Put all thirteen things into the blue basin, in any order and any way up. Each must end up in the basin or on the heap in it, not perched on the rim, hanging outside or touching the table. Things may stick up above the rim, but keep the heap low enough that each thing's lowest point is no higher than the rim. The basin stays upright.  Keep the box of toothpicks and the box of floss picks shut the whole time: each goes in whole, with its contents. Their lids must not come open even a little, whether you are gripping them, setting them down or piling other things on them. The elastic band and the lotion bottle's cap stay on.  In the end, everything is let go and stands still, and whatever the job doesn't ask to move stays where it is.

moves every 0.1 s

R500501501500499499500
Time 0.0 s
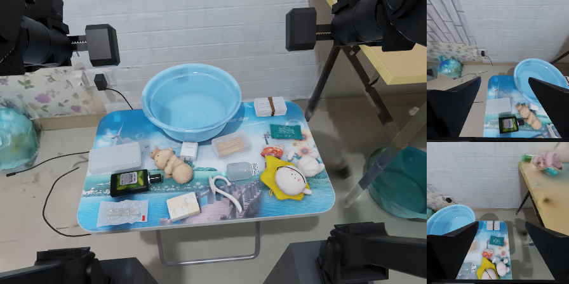C552 R549571370494564577600498509087 L435576362494567574600498510086

R500503503498498497500
R499505507496496494500
R498508510494493491500
R496510513493490489500
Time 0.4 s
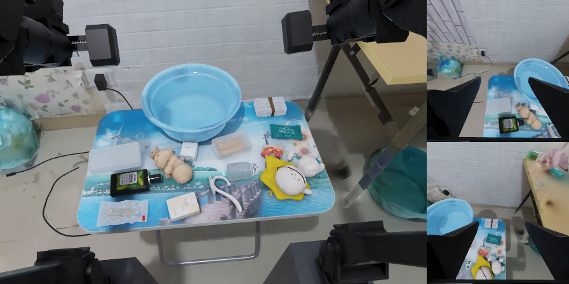C552 R548574373495569572598490516087 L435576362494567574600498510086

R496514515491488487500
R495516518490485485500
R495520519488482484500
R495522519487481484500
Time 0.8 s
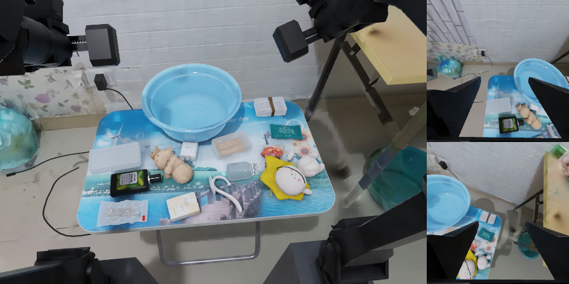C552 R546581380496580560588475540087 L435576362494567574600498510086

R494525519487479484500
R493528519486477484500
R492531519486475485500
R493533517486475486500
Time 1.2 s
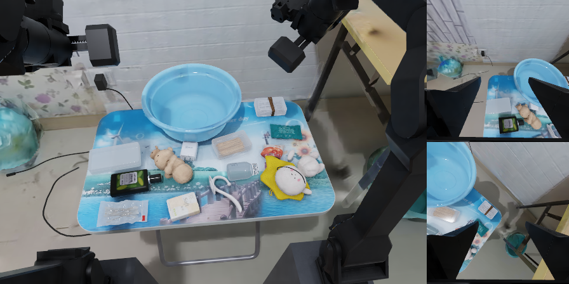C552 R543593388497591542564469571087 L435576362494567574600498510086

R493534516486474487500
R494535514486474488500
R494535511486474490500
R494535509486475492500
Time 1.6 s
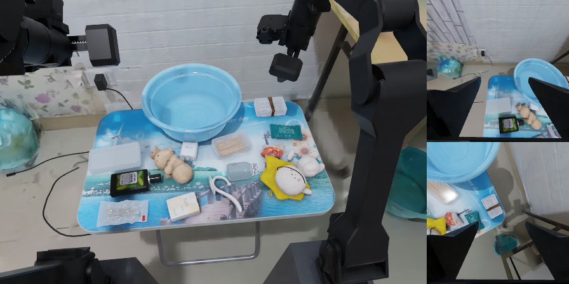C552 R540607392499597522529479593087 L435576362494567574600498510086

R494533507487477494500
R495530505489479495500
R495527503490480496500
R496523502491483497500
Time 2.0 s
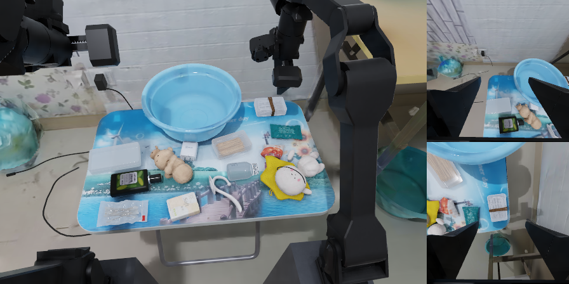C552 R538619394501600506500494600087 L435576361494567574600498510086

R496520501493486498500
R497514500495490499500
R499509500497494499500
R500502501
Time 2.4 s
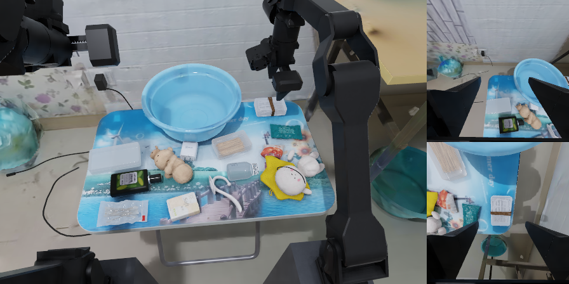C552 R537625394502600500488500599087 L435576361494567574600498510086

R500500501
hold
hold
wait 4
R500512501
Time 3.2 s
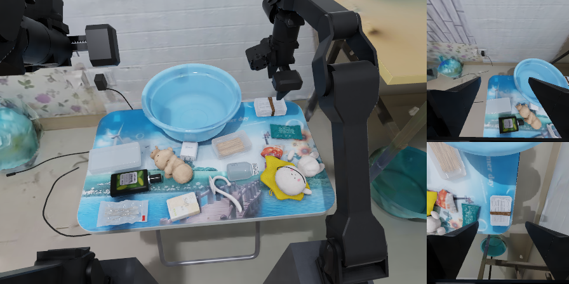C552 R537625394502600500488500599087 L435576361494567574600498510086

R501538503500502500500
R503558502
R503552499
R501525498
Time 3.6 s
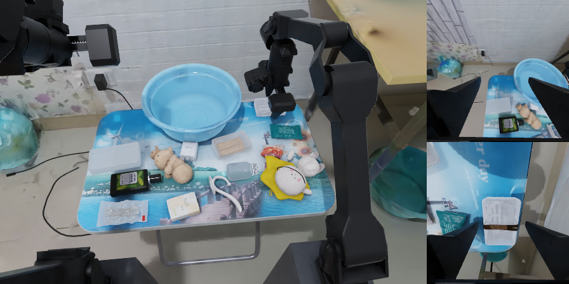C552 R538643394502600500489500599087 L435576361494567574600498510086

R500504500
hold
hold
hold
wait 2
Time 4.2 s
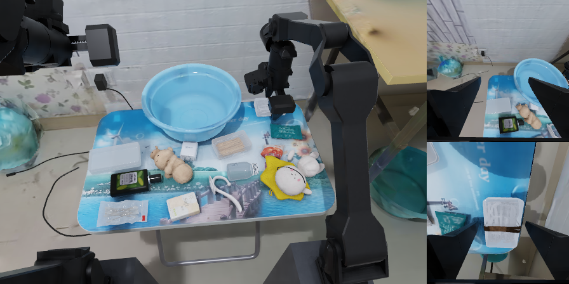C552 R538643394502600500489500599087 L435576361494567574600498510086

R500499500500501501460
R500498500500500500460
R500499500500500500475
R500500500500500500491
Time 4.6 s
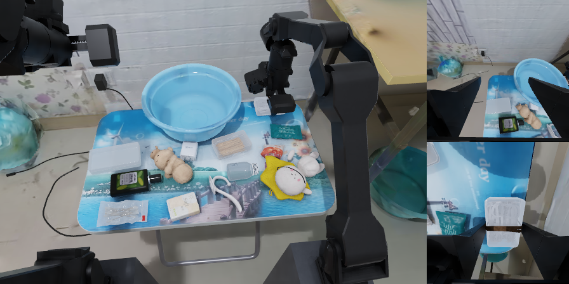C552 R538643394502600500489500599056 L435576361494567574600498510086

R501501499500500500491
R501500500500500500491
R500479499
R500457499
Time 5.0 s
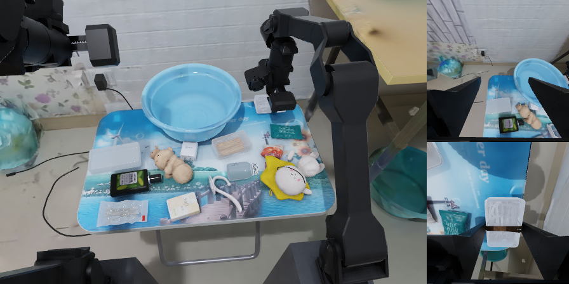C552 R538638394502600500489500599056 L435576361494567574600498510086

R490447499504501502490
R480448500507501503490
R469455500508501503490
R463458500508501503490
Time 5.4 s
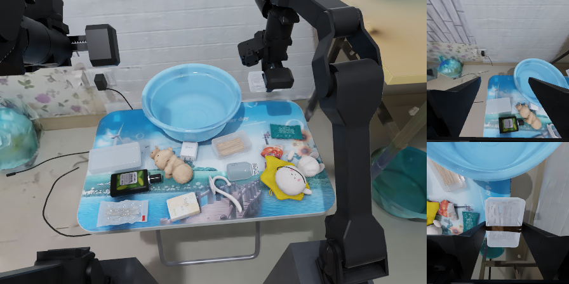C552 R530618394499600509490491599056 L435576361494567574600498510086

R458465499510501504490
R456468499512501505490
R473482499507500503490
R492494500
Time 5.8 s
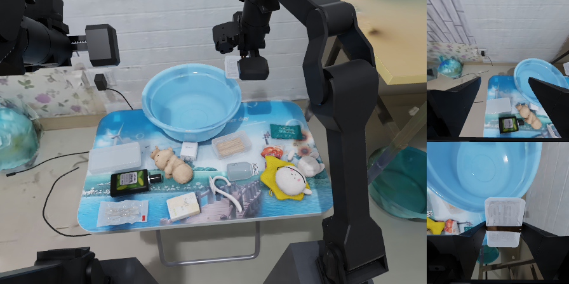C552 R516608393494598520492479598056 L435576361494567574600498510086

R503500501
hold
hold
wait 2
R480502502503501501490
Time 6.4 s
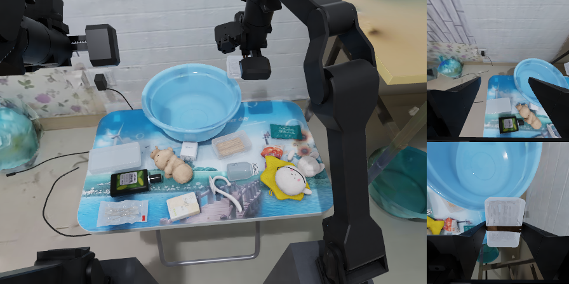C552 R516608394494598521492479597056 L435576361494567574600498510086

R435506504510502503490
R397508499514502506490
R409506494512502507490
R456502495505501504490
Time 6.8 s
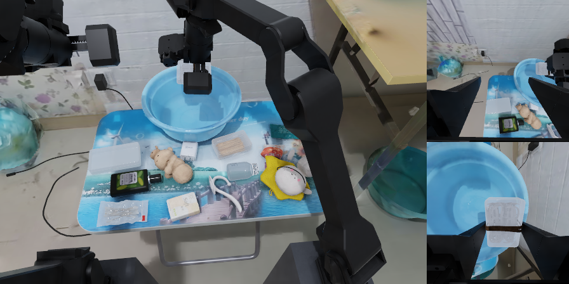C552 R484611392488593535496464593056 L435576361494567574600498510086

R493499501
R502499502
hold
hold
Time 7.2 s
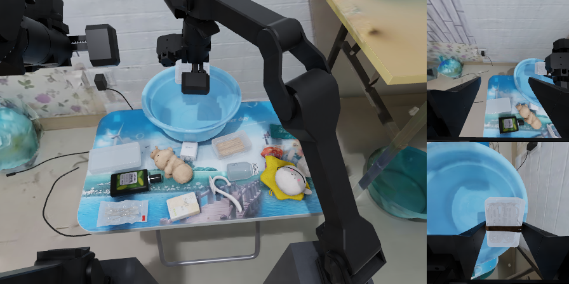C552 R484611392489593535497464593056 L435576361494567574600498510086

hold
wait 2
R499517502497500498490
R498557502491500494490
R500588501485500491490
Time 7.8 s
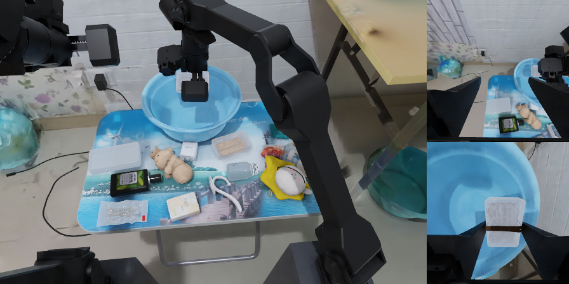C552 R483625393494596528495472596056 L435576361494567574600498510086

R502579498487500492490
R501538498494500496490
R500507500
R500498501
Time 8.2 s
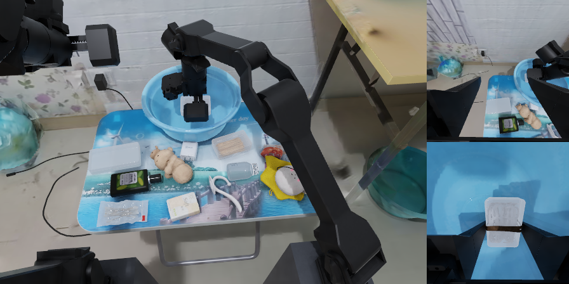C552 R484640392499598520494480598056 L435576361494567574600498510086

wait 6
R500502500
R500503500
R500504499
hold
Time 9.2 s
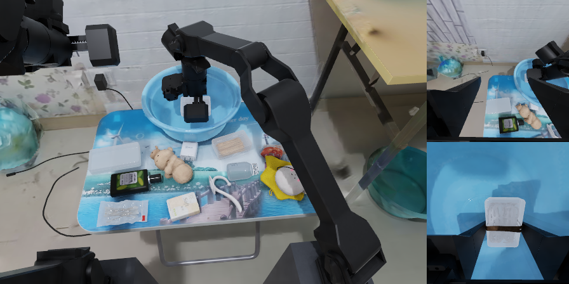C552 R484641392499598520494480598056 L435576361494567574600498510086

hold
hold
hold
R500499501500500500514
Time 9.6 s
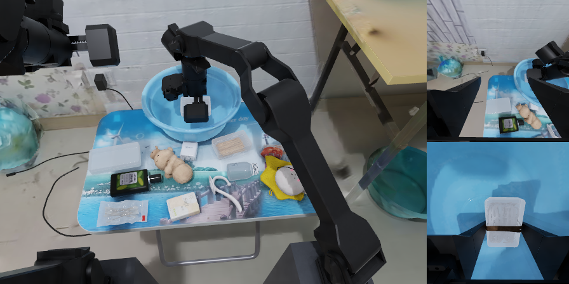C552 R484641392499598520494480598057 L435576361494567574600498510086

R500499500500500500514
R500499500500500500510
hold
R500478501503500503500
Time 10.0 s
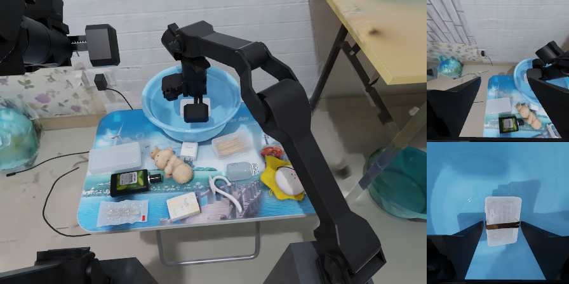C552 R484640392499598520494480598069 L435576361494567574600498510086

R500455500507500505500
R500443500509500505500
R500444500508500505500
R514453491500500506517
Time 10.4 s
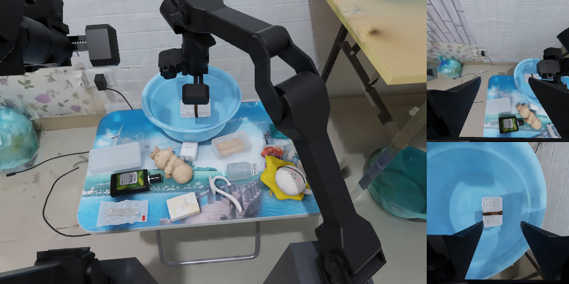C552 R484619392492595530496470595074 L435576361494567574600498510086

R527460484493499508517
R521477488494499505507
R507493496
R498501498
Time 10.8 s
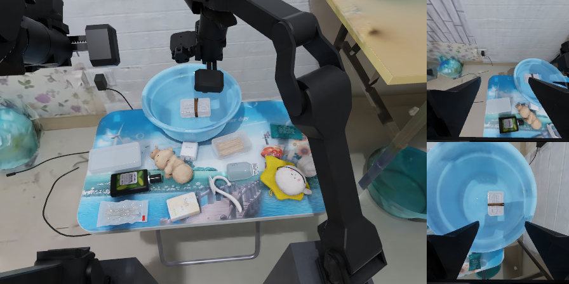C552 R491611388486596524496475597085 L435576362494567574600498510086

hold
hold
hold
hold
R507500500499500500500
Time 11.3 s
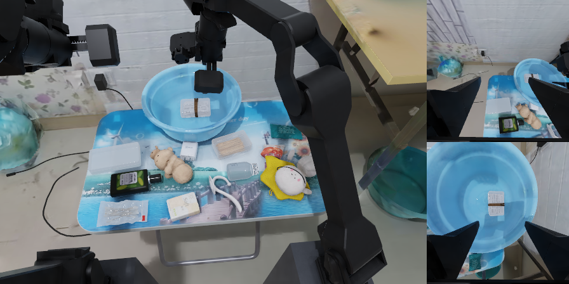C552 R491611388486596524496476597085 L435576362494567574600498510086

R525500496496500501500
R546501489492499503500
R563502481489499506500
R570502471488499508500
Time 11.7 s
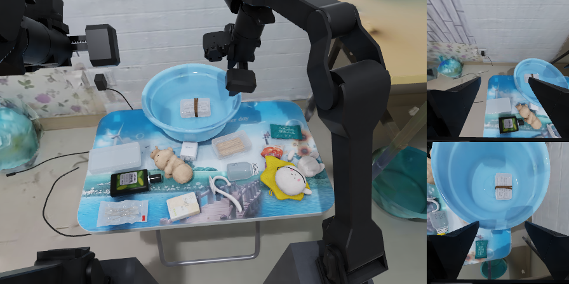C552 R511611383481597512498487599085 L435576362494567574600498510086

R568502463489500511500
R559501458491500512500
R547502459493501512500
R532501465496501511500
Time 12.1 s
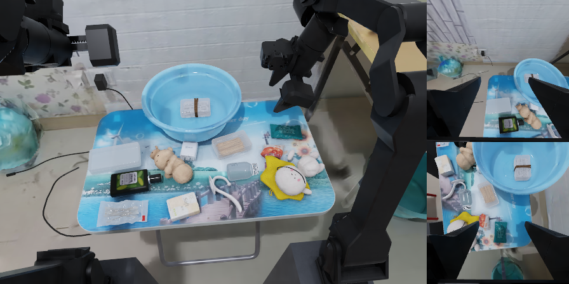C552 R532611370467594501500498600085 L435576362494567574600498510086

R519501477498501507500
R507500491
R501500498
hold
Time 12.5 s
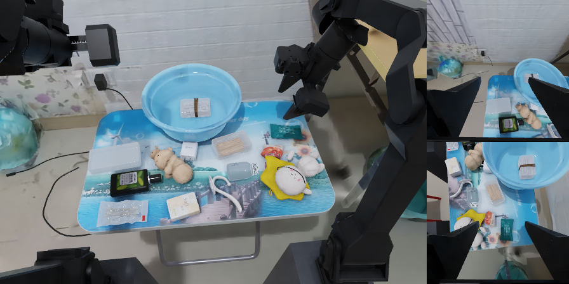C552 R536611364461592500501500600085 L435576362494567574600498510086

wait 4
L506505500498503501500
L521520498492510503500
L542539492485519506500
L558556482479529510500
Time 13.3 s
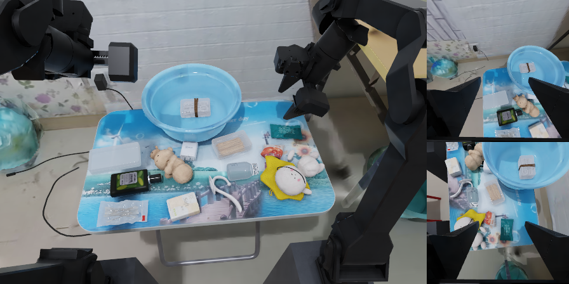C552 R536611365461592500501500600085 L446586359503576565600503491086

L567565469475536513500
L569568455473541516500
L563565442473544517500
L550560433474544518500
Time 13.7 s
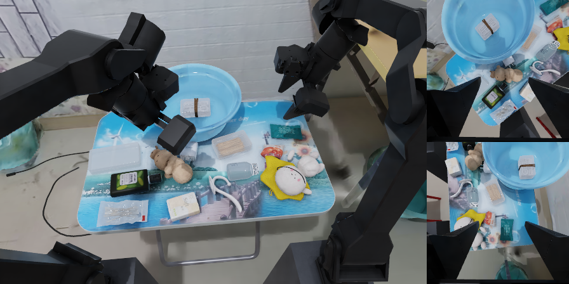C552 R536611364461592500501500600085 L473612339512596527576508435086

L536550432477542517500
L522539439481536515500
L512527452486528512500
L505515471491517507500
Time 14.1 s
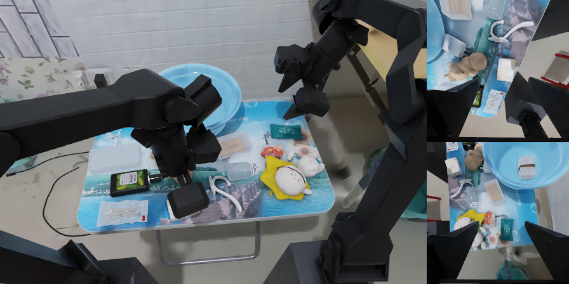C552 R536611364461592500501500600085 L482626317500600500538499408086

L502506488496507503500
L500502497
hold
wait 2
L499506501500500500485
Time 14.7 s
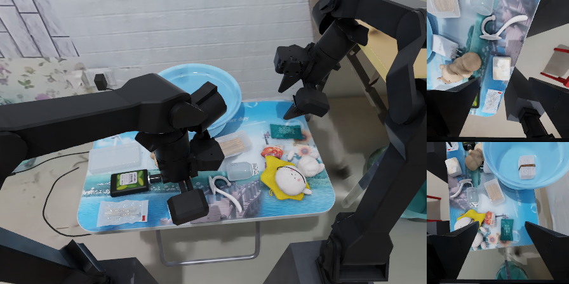C552 R536611364461592500501500600085 L482627315499600497535498406080

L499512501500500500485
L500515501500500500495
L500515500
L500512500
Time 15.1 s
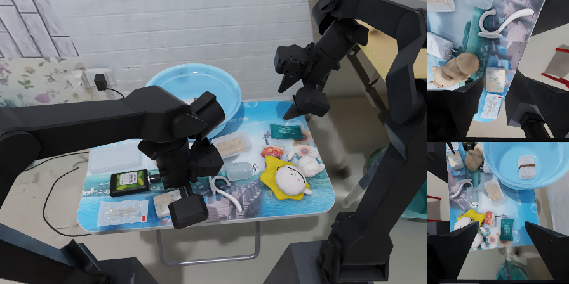C552 R536611364461592500501500600085 L482632315499600497535498406071

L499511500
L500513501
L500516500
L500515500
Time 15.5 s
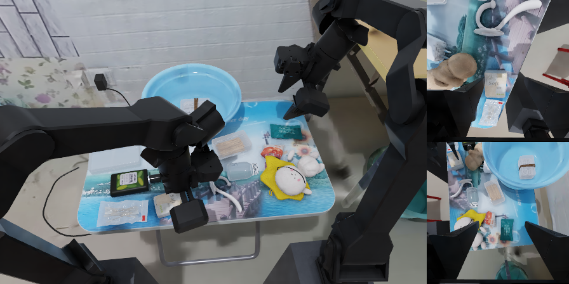C552 R536611364461592500501500600085 L481637315499600497535498406071

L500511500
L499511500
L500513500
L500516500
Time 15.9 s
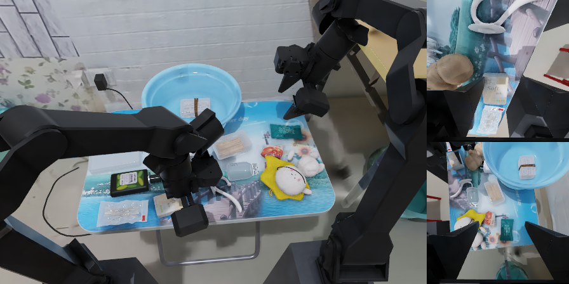C552 R536611364461592500501500600085 L481642315499600498535498406070

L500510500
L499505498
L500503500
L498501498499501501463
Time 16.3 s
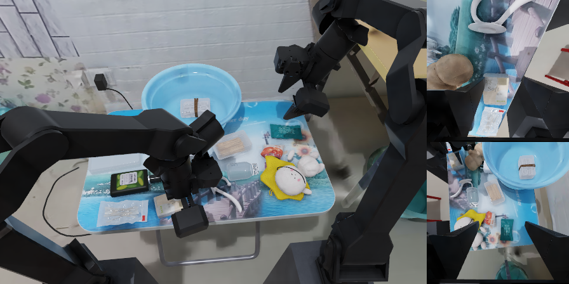C552 R536611364461592500501500600085 L481642316499600499535500406063

L499501499499500501463
L499501497499500500476
L500502496
L498502497
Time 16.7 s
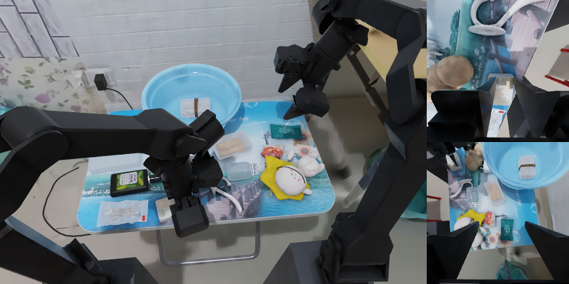C552 R536611364461592500501500600085 L482642316500600499535499406031

L498502498
L499481498
L498459498
L499454507500503499500
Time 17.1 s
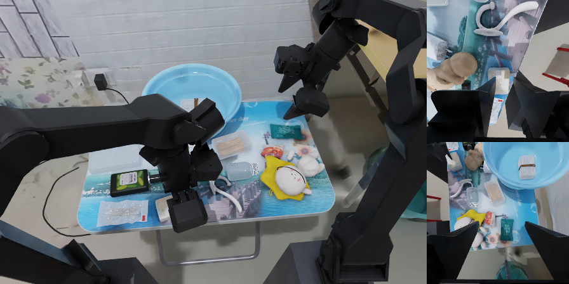C552 R536611364461592500501500600085 L481633315499600497535498406031

L501461515501505498500
L502470525501505497500
L503473531501505497500
L501485520
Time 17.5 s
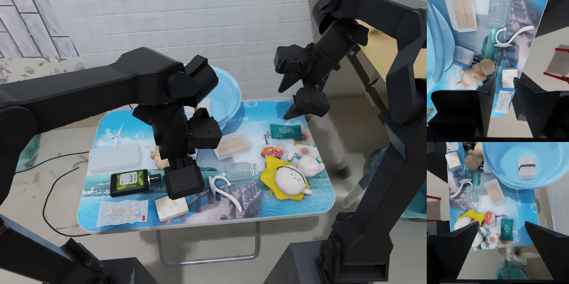C552 R536611364461592500501500600085 L482621325503600499529498404031

L501495507
hold
hold
hold
hold
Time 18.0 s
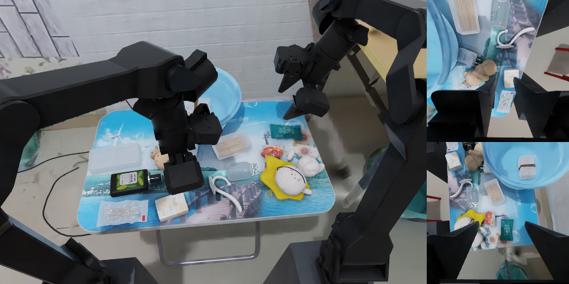C552 R536611364461592500501500600085 L482621326503600499528498404031

L499497500500500500539
L499495499500500500539
L500496500500500500525
L500498500
